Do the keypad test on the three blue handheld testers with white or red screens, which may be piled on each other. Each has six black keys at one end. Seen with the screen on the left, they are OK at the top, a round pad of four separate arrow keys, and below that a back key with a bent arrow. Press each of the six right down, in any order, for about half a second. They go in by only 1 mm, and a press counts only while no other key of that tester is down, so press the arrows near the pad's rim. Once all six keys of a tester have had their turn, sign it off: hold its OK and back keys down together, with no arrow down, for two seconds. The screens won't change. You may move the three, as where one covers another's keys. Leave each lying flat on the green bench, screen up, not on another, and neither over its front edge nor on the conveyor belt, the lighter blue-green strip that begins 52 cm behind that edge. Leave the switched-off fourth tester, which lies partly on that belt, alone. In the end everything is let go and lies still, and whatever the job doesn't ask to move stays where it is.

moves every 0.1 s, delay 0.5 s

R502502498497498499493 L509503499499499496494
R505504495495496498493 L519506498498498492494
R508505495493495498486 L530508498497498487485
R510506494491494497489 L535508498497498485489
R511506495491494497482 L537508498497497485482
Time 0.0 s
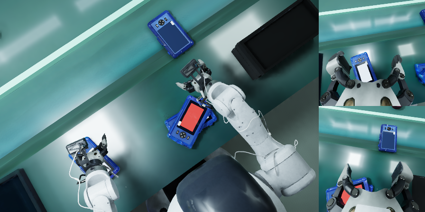C582 R525817328445561557572499570121e609807239 L429809259466559573590500543120e463792138

R511506495492494497487 L538509497496497484487
R508505497494496497492e516493517 L527505499497498489492
R508504497494496497487e520490521 L526505499498498490487
R509506494492494497489 L532507498497497487488e501501503
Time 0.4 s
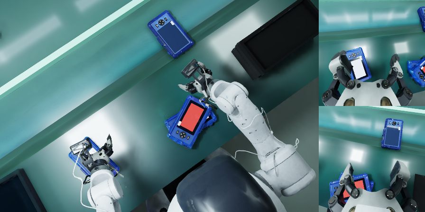C582 R527819325443567548567504574109e610807241 L437812258472566569588490546109e465794139

R508505496494496497493 L527507498497499489492e496499501
R508505497494496497487e518488519 L525506498497499490487
R508506494492494497488e523483524 L530508496497497487489
R509506498494495497492 L527506498498498489492
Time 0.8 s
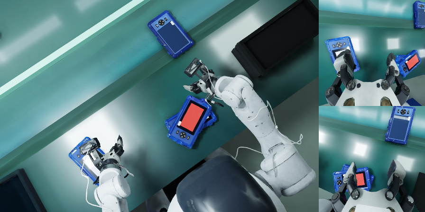C582 R530821322442574535562511578092e614805246 L449815256482574565583476550092e468796142

R508505496494495497487 L528508497497498488487e504502501
R509506493492494497488e515484518 L533509497496497486488e506502502
R508504497494496498493e520481520 L525507497497499490492
R510506498494496497488 L526507498497499489487
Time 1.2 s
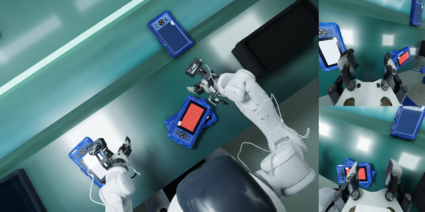C582 R533823319443579522556518581076e619801253 L460818255493579561576465555076e469797143

R509507493491494497488 L532510496496497486488
R507505496494496497492e511484516 L527508497497498489492
R507505497494496497487e514479519 L527508496497498489488
R511507494492494496488 L532509496496497486489
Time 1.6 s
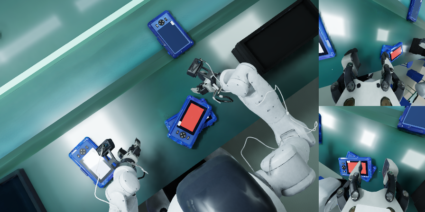C582 R536825316444582510550525583061e625796259 L471821254504582558567455559062e472799144

R509506496494495497493 L528508496497498488492
R507505496494495498487e507484514 L527508497497498488487
R508506493491494497488e508480518 L532509496496497486488
R509506498494496497493 L526508497497497489492
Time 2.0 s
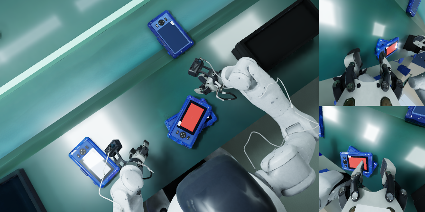C582 R539827314446584497546532583048e629791265 L481824253516582555557447563048e477800145

R508505497494496497488 L527508497497498489487
R509506494492494497488e501487513 L531509496496497487488e519500498
R507505496494495498492e504483515 L526508496496498489492
R508504499495497498490 L522507497497498491491
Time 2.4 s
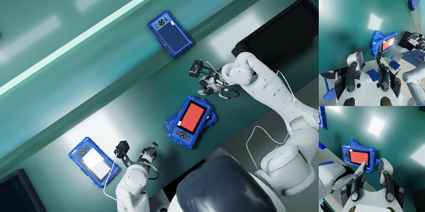C582 R542829311450585484540539583032e631786270 L492827252528581552545441567033e484801145

R506504497495497498492 L520505498498498491492
R505504497495497498495e500489510 L520505497498498491495
R503502497496497499500e502486511 L515505498498498493500
R505502501 L509503499498499496500
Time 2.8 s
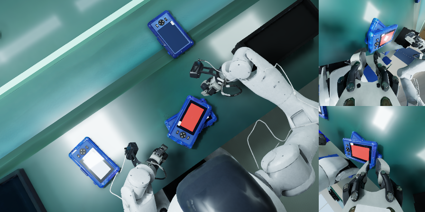C582 R545832308454584471535547581017e632781275 L503830251539577549532438571018e492802144

R503501500499499499494 L507503499499500497492
R502501499498498499494e501489508 L508502499499500497492
R502501499e502486509 L509502499499499496500
R504502501499499499500 L508502499499499496500
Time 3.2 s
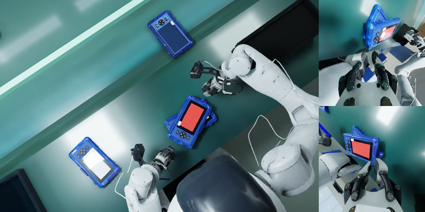C582 R546833306457583464533552579007e632778278 L510832250547574548524437574008e497801144

R503501500498499499500 L508503499499499496500
R502501499498499499500 L507503499499499497500
R500501499e501487508 L506502499
Re502486508 L503500499
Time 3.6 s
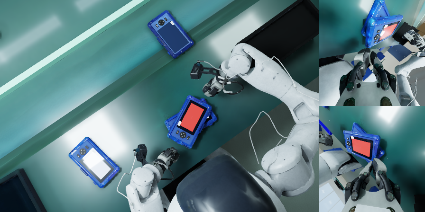C582 R548833306460582460532554578000e632774281 L514833249550572547520437575000e500801144

R503500503
hold
hold
hold
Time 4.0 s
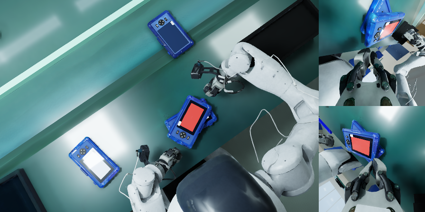C582 R548834305461582458531555577000e632773283 L517834249553571547516437576000e503801143

hold
R498510500 L500509503
R496519500 L498518506
R493528499 L496526509
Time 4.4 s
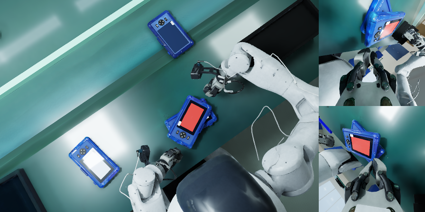C582 R549834305461582458531555578000e633770284 L517834249553571547516437576000e503801143

R492532499e488508504 L495529511
R492528496e490504504 L497526511
R494521496 L499521511
R494511494 L501511510
R495505492 L502505509
R496502492 L503501508
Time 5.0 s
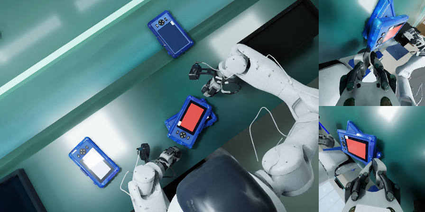C582 R547842306461582458531555578000e630773284 L517841251553570547516437576000e504801146

R496501492 L503500507
R496501493e501494504 L502500506
R496500492e501493504 L502499507
R496497491 L503496508
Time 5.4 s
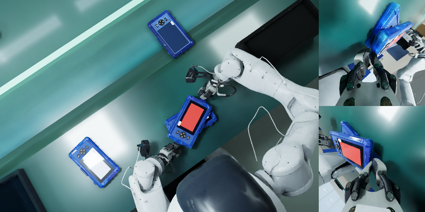C582 R545849304461582458531555578000e628774285 L517848255553570547516437576000e505802149

R495496489 L504493509
R493492489 L505488508
R492488488498498502500 L505483508e505500507
R492484488498498502500 L506478508503502499500e505500506
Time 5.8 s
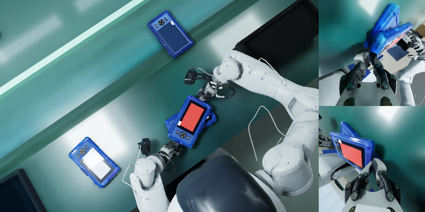C582 R544849303461583459532554578000e628773285 L517849257553571546516438577000e506802151

R492482488497498502500 L506477507503501498500
R491487487497498503500 L505482507503501498500
R491493488498498503500e500496503 L505488507503501499500
R491496487498498503500e499497503 L505491506503501499500
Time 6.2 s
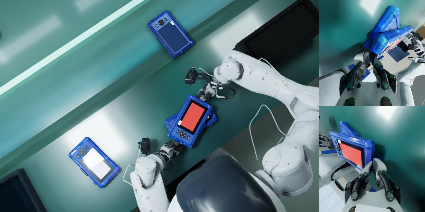C582 R545848303462584460534553578000e629771286 L517849257552572546516440578000e505802152

R492497486497497502500 L506491505503501498500
R492497486497497502500 L506491505502501498500
R491497486497498502500 L506491505
R491497487497498502500 L505492506503501499500
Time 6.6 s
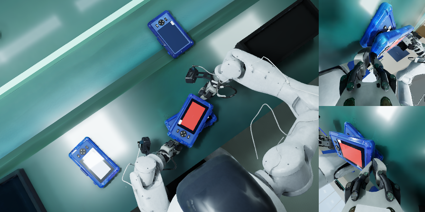C582 R545844304462584460534552578000e630770286 L517845258552572546516439578000e506802153

R491497487497498503500 L505492506503501499500
R491497486497498503500 L505492505503501499500
R491498486497498503500 L506492505
R492498486497498502500 L506491505502501498500
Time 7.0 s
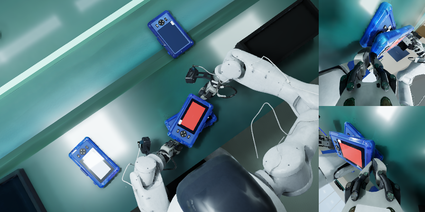C582 R545844304462584461534552578000e630769287 L517845258552572546516439578000e506802153

R492497486497498502500 L506491506502501498500
R492497486497497502500 L505491506503501499500
R483497490497498502500 L495492511503502499500
R474497495497500503500 L485492516503504499500
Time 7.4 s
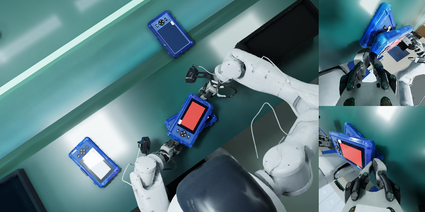C582 R545844304462584461534552578000e630768287 L517845258552572546516439578000e506802153

R466497498498501503500 L475492521502504499500
R463498499498501502500 L472492523502504499500
R468497497497500502500 L477492519503504499500
R468497497497500503500 L478492519503504499500e468501518
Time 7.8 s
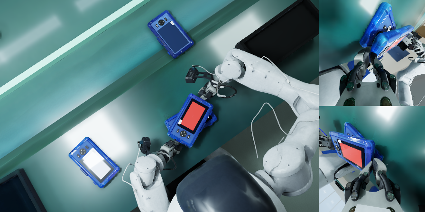C582 R544844304462584461534552578000e629769287 L517845258552572546516439578000e505803154

R465497498497501503500e476504509 L475492520502504498500e463499521
R467497496498500503500e478501509 L477493519502504500500
R467496497498500502500 L478492519503504499500
R465496499497501502500 L476492520502504498500
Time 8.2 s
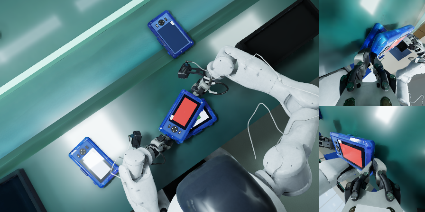C582 R535844309460584463538552577000e623772289 L506845264554572543519439577000e496804161

R467496497498500503500 L478492519502503499500e467492518
R467496498498500502500 L477492520502504499500e464489518
R464496498498500502500 L475494519502505500500
R466495497498500503500 L478492518502504500500
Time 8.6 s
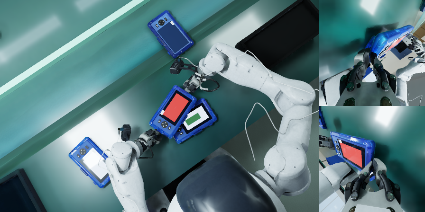C582 R527844313459584464541552575000e615774292 L496845269556572541522439576000e484804168

R467499498498500503500 L480495518502504499500
R467502499498501502500e471498504 L479497519502504498500e472483522
R473500496e478496504 L486496515502503498500e475485514
R480505492498498503500 L493504510
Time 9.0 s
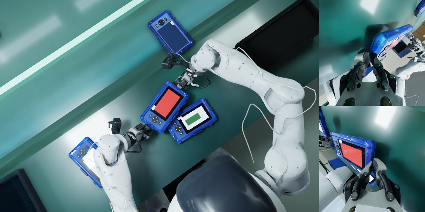C582 R518844317457584465544553573000e606775294 L485845275558572539525439575000e473801175

R484512492498498503500 L499510507
R486513491 L500510506
R489511492 L503506506e493495505
R492509492 L504504506e492495503
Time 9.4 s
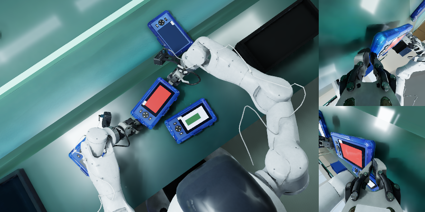C582 R509845321456583467547553571000e597775295 L475846280560571537528438574000e464796182

R491507490 L503504503
R491506490 L503502504
R492506491 L503501504
R493503492 L504498505
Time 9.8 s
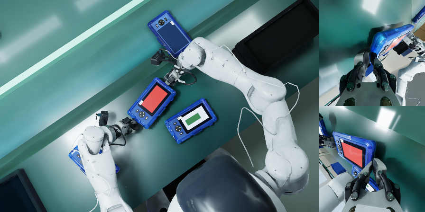C582 R506850322455583467546554571000e592776295 L472851281560571537529438573000e461794185

R494503493 L504499505
R494504494 L504500505e495496503
R494504494 L504500504e493496502
R492501492 L502499502
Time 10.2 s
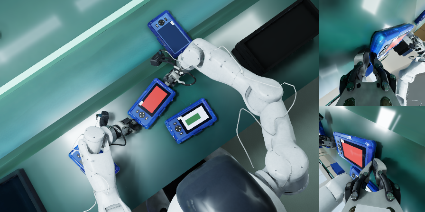C582 R506854321455582466546554571000e590776295 L471855280560571536529438573000e460793185

R492499491 L502499502
R493499491 L502498503
R493499491 L502498503
R493499491 L502497503
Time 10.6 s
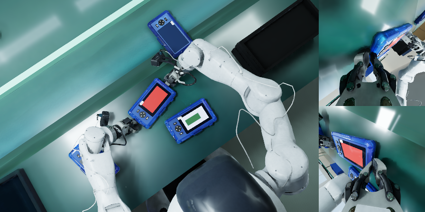C582 R506856322455583466546554571000e589777294 L472856281561570537528437573000e459793185

R493499491 L502497503
R493499491 L502497503
R493499491 L502497503
R495499495 L499497500
R498499498 L497497496
R501494502 L494493493
R504490506 L491491490
R506482507501499500500 L489484490500500501500
R507478505 L489479490
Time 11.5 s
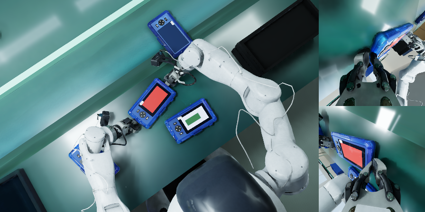C582 R506856322455582466545554571000e589777294 L472856281560571537529438573000e458792185

R506477497503495499500 L485478489499501504500e480490486
R506480490505491498500 L482481487497502506500e476486487
R507487481507487498500 L476489484496503510500
R509494475508484497500 L474493483496503511500
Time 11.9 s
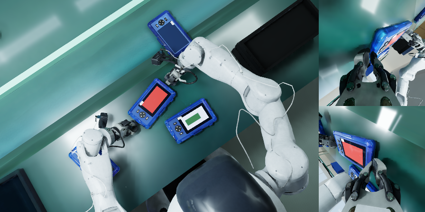C582 R507854323455582465544555571000e590776295 L470853278561570537529437572000e456792182

R510499471509483497500 L471498481496503511500
R510500469509482497500e513490504 L470498481496504511500
R511501469509482496500e511489504 L469499481495504512500e478479492
R510499471510482496500 L470498482495504512500e477477492
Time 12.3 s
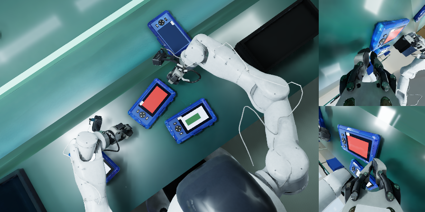C582 R510845321459584465538551577000e595773297 L464846273557575534534441574000e449789176

R509498471509482497500 L469498481495504513500
R510499471509482497500 L470498481495503512500
R510499471509482497500 L470498480495503511500
R510499469509482497500 L470498480495503512500
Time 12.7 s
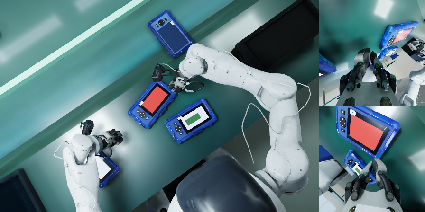C582 R514845310471590468520539590000e601771297 L454845266547584526545452575000e443784173

R509498470509483497500e499490505 L470498481495504512500e485478494
R510499470509483497500e497488506 L471497481495504511500e485477494
R509498473510482497500 L467497481495503512500
R509498474509483497500 L471498483496503511500
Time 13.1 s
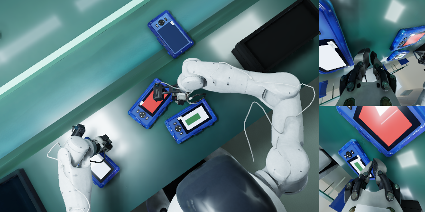C582 R518845299482595474498526597000e603769298 L443844258533593517556466575000e436776170

R504498480505489498500 L482498488497502507500
R504499484504492498500e492491505 L486498490497502506500
R504499487505492498500e491488506 L485498491498502506500e493486498
R503498487505491499500 L485498491498501505500e492485498
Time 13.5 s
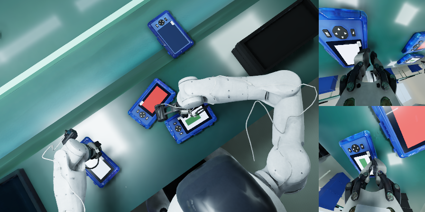C582 R522844288492598484476513596000e603766299 L431844250519598509564481574000e431770167

R502499489504493499500 L486498492498501505500
R502500492502496499500 L492499496499501503500
R501499493502496500500e492487505 L493499497499501503500
R501499494502496500500e491484506 L492499496499501503500
